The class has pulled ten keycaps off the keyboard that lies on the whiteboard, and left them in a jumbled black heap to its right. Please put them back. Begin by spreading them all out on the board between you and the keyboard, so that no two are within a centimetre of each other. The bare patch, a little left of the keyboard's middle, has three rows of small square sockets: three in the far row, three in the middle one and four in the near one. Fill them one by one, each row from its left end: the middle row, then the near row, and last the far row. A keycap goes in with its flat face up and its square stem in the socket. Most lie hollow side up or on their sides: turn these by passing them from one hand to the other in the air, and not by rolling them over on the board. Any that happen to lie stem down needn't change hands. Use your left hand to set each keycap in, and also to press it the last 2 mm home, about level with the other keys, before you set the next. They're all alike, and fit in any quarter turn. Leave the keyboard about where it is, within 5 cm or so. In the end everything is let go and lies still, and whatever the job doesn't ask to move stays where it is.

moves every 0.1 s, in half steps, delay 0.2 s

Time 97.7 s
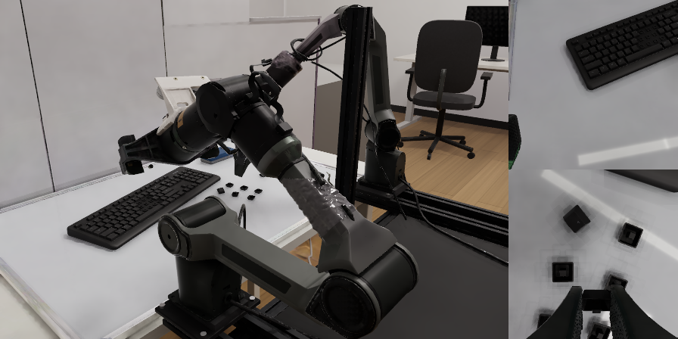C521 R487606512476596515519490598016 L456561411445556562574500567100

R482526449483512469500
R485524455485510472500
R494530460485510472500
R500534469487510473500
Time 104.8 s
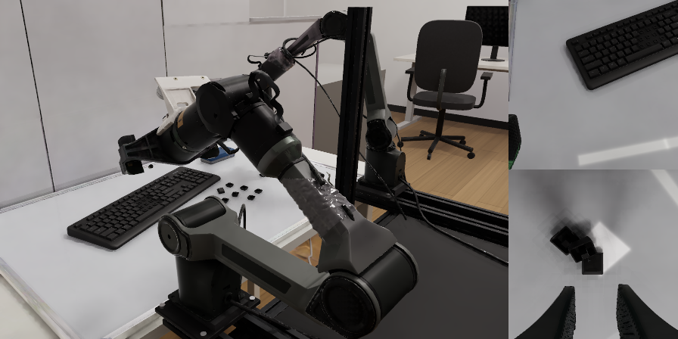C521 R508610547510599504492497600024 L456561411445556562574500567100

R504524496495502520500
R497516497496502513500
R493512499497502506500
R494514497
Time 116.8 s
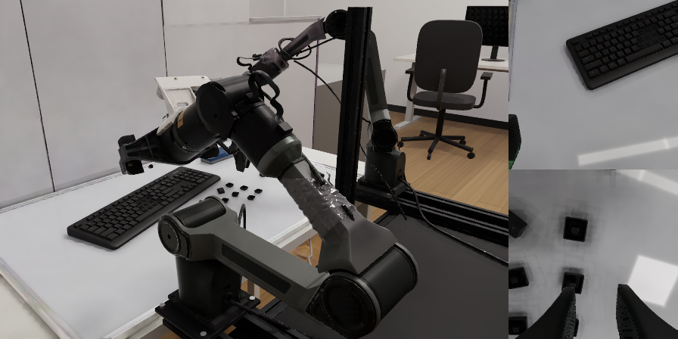C521 R491608525490599506540498592024 L456561411445556562574500567100

R522482549504550510500
R522482549503550508500
R522482552503550508500
R522482552503550508500
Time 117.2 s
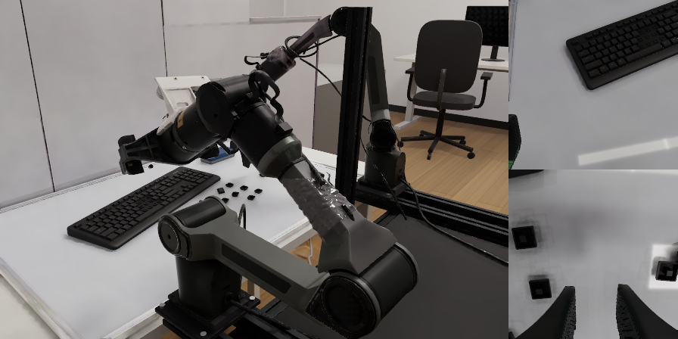C521 R497607531490599510564499577024 L456561411445556562574500567100

R523484551504550507500
R522486549504550507500
R519488546504546507500
R513488538504534507500
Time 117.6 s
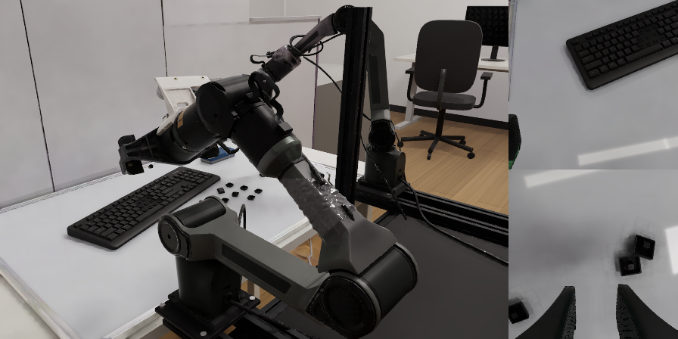C521 R503607537491599513583500556024 L456561411445556562574500567100

R506494531503524506500
R503498525503516506500
R500500523504514504500
R502502521503512503500
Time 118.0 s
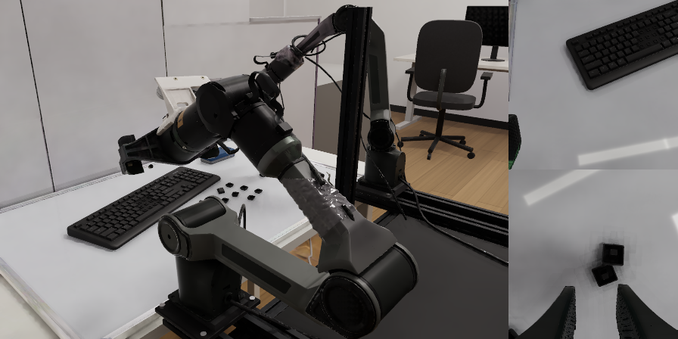C521 R506608541492599515592501540024 L456561411445556562574500567100

R502504521504512501500
R502506521504512501500
R503506520504510501500
R502500516503506503500
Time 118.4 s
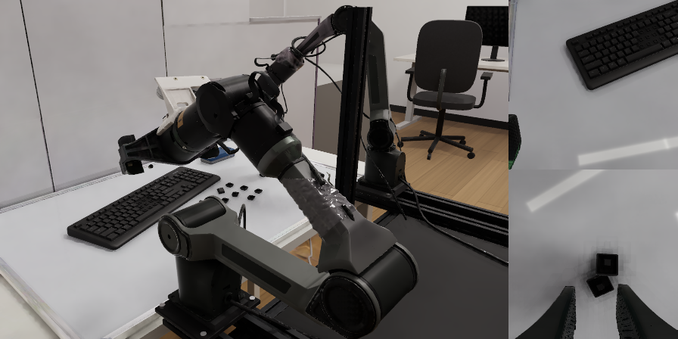C521 R506609543492598515594502534024 L456561411445556562574500567100

R499496513
R497494511
R499492510
R499492510
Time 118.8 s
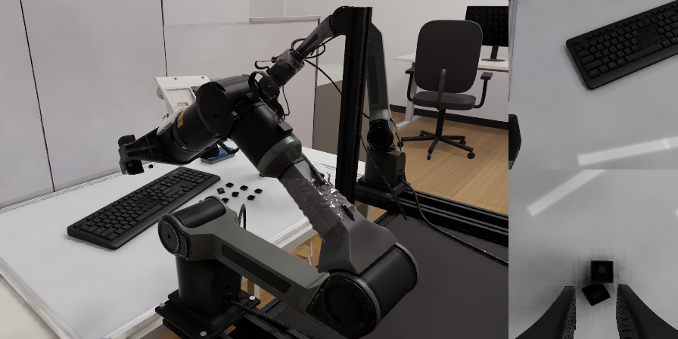C521 R507611544492598516595503531024 L456561411445556562574500567100

R499492510
R499492507
R497492506
R497494506
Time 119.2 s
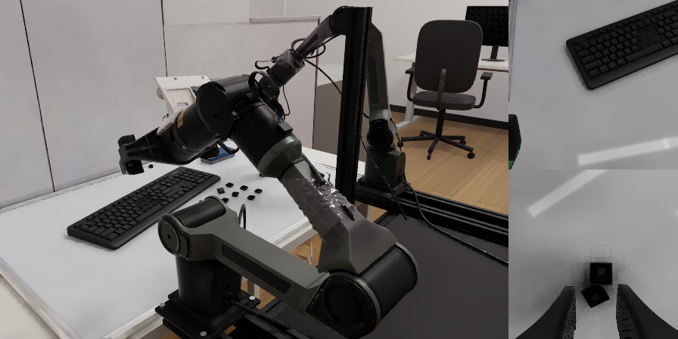C521 R507611544492598516595503531024 L456561411445556562574500567100

R497494503
R496494501
R496494501
R496496501
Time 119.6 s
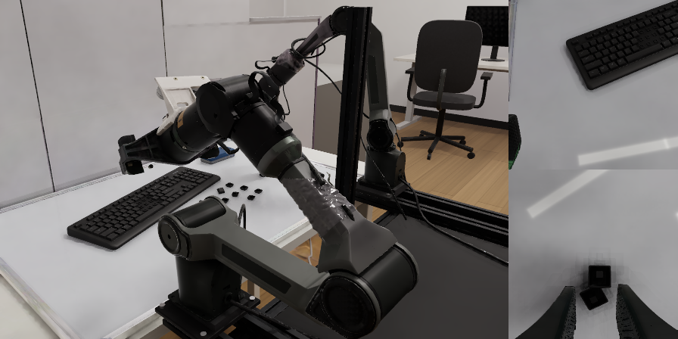C521 R507610545492598517595503531024 L456561411445556562574500567100

hold
hold
hold
hold
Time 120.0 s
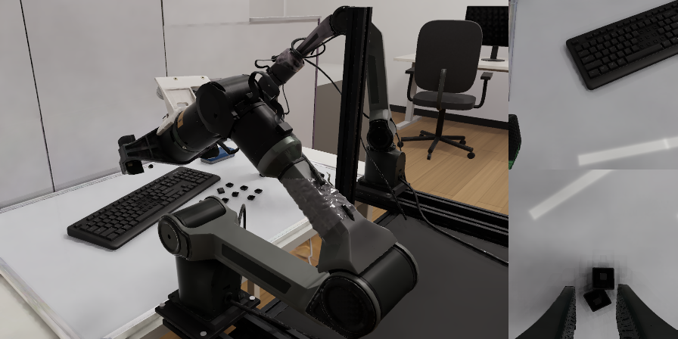C521 R506610545491598517595503531024 L456561411445556562574500567100

R501516504499500496500
R503528508500502494500
R503538511498502493500
R504536510500502494500
R500532508
R497526506499500499500
R496526504
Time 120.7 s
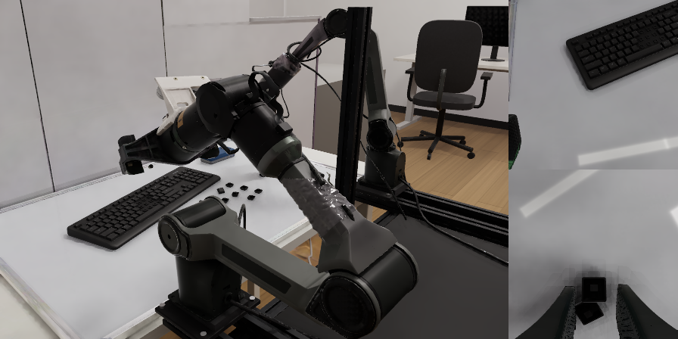C521 R508614546495598517595500530024 L456561411445556562574500567100

R497526503
R497526503499500499500
R496526504
R497522503
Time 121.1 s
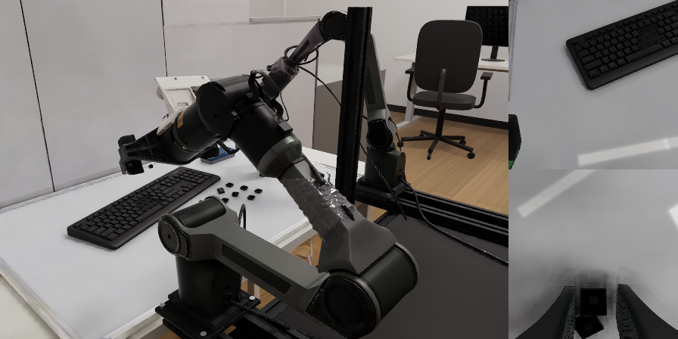C521 R508617547496599517595499530024 L456561411445556562574500567100

R497514503
R499510501
R499508501
R499508501
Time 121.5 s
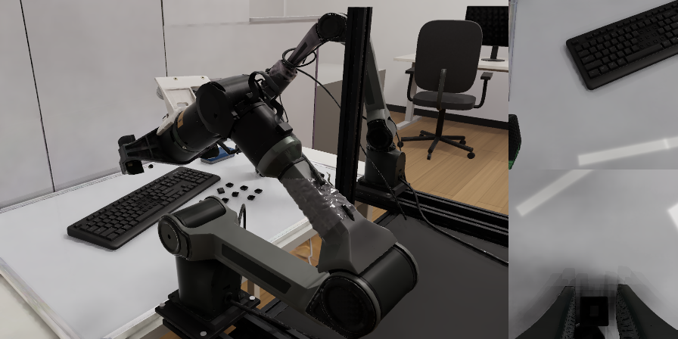C521 R507619547497599516595498530024 L456561411445556562574500567100

R499508501
R499508501
R500506500
hold
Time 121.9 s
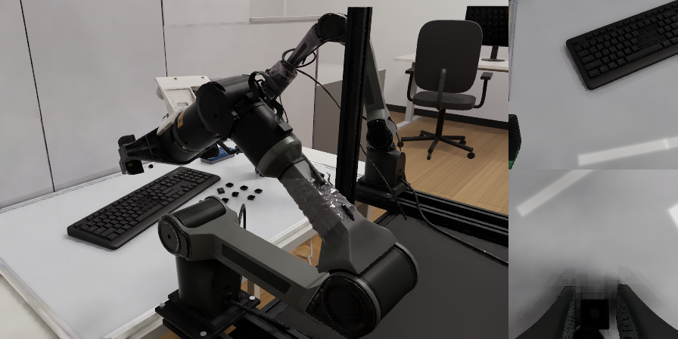C521 R507619547496599516595499530024 L456561411445556562574500567100

hold
hold
hold
R501500499500500497486
R501500499500500497486
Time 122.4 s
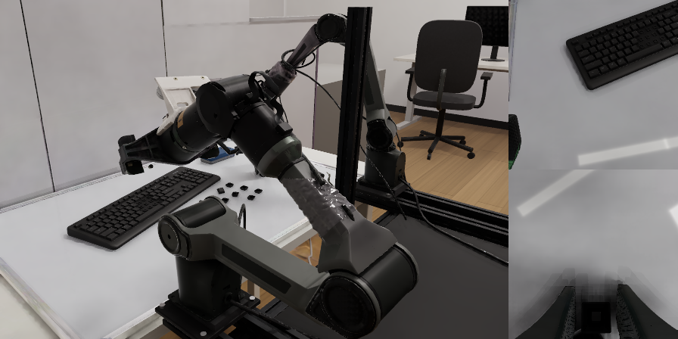C521 R507620548496599516595499530024 L456561411445556562574500567100

R500500500500500497492
R499500499500500500495
R500500497500500500495
R501500499500500500495
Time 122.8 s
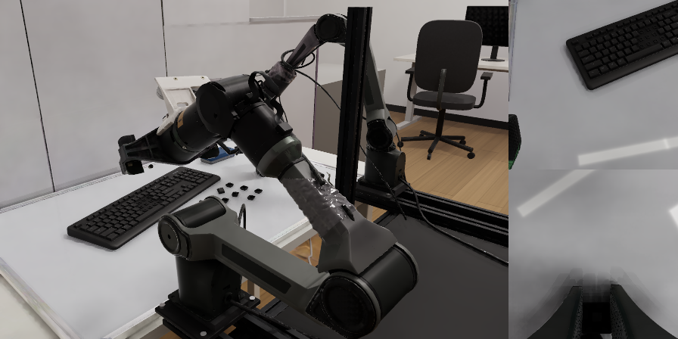C521 R507620548496599516595499530015 L456561411445556562574500567100

R501472496500500500505
R503444494
R501422496
R499412496
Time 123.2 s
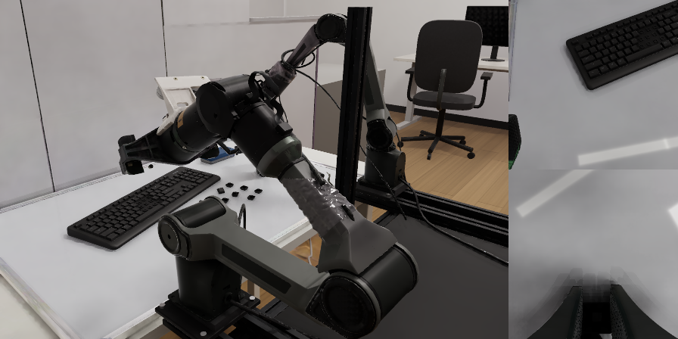C521 R507619548497599517596498529015 L456561411445556562574500567100

R497438494
R498466493
R498486493
R498492493
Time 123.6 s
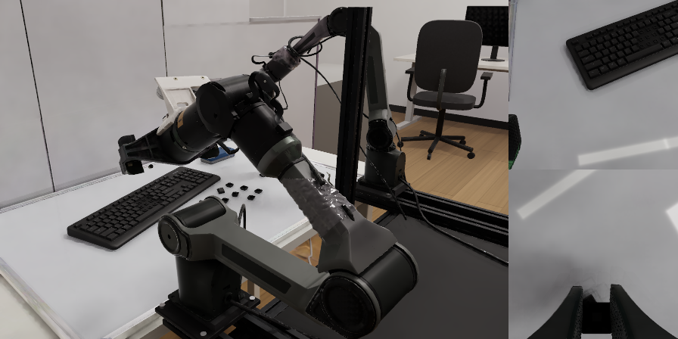C521 R507608548497598517596498529015 L456561411445556562574500567100

R497492494
R497494497
R499496499
hold
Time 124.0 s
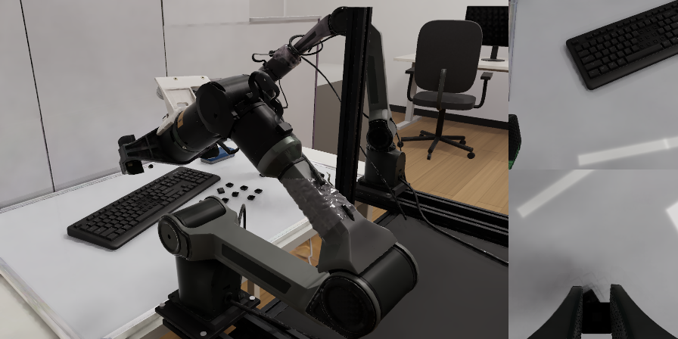C521 R507607548497599517596498529015 L456561411445556562574500567100

hold
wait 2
R493500476493492513500
R485502452485486524500
R481506431482480536500
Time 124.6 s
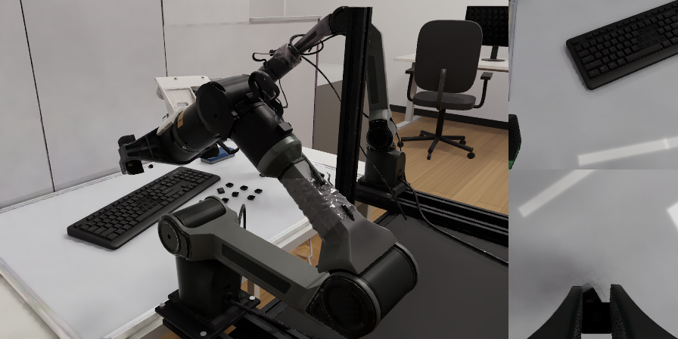C521 R507606547496599516595499530015 L456561411445556562574500567100

R478508423484478540500
R475508420491476541500
R473506416496474544500
R479504444500482531500
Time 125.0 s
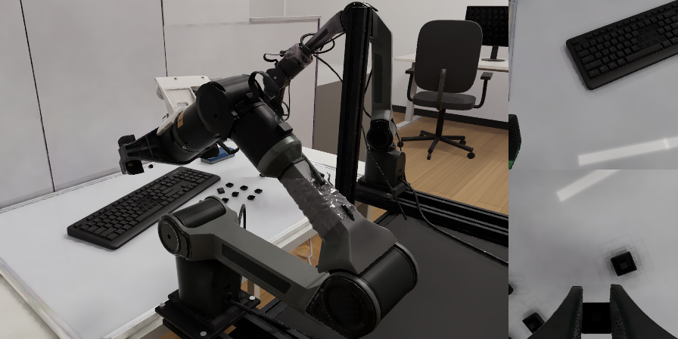C521 R504607536477597505590519539015 L456561411445556562574500567100

R481504445506482528500
R479504438512478528500
R487504451512480522500
R485504446516480521500
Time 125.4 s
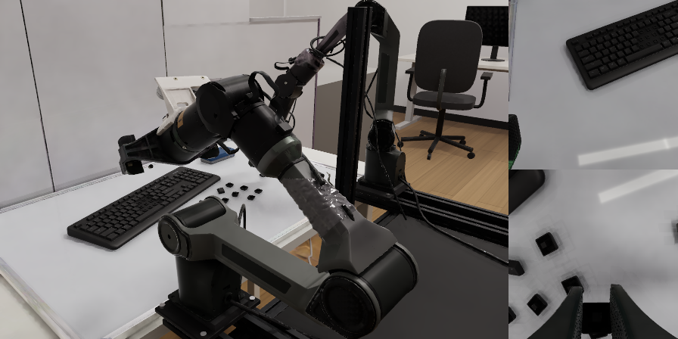C521 R499608525459591501579535550015 L456561411445556562574500567100

R482504441523476522500
R481504431531472522500
R481504428534470519500
R483508437538472515500
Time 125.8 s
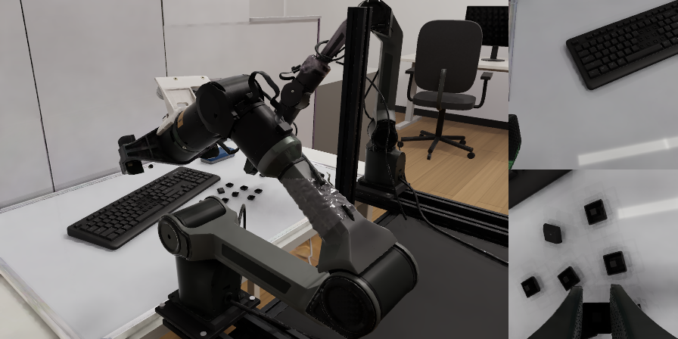C521 R495608514447585501566540564015 L456561411445556562574500567100

R486514442543474511500
R491522449547476506500
R492526456545480502500
R494520475535488501500
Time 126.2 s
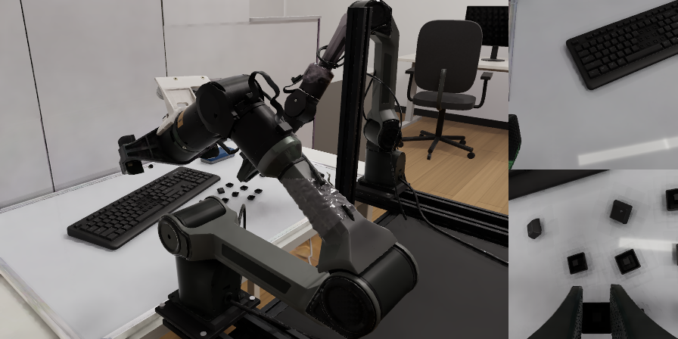C521 R490607501438579506549532581015 L456561411445556562574500567100

R491522486531492500500
R493526493531494497500
R494528497531496497500
R497524497525498497500
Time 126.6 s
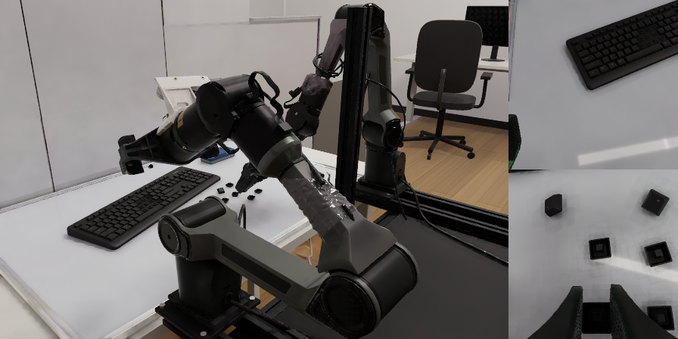C521 R489610495437577514540516590015 L456561411445556562574500567100

R499520504518500498500
R499520507513500498500
R499520510513502498500
R499520510510502498500
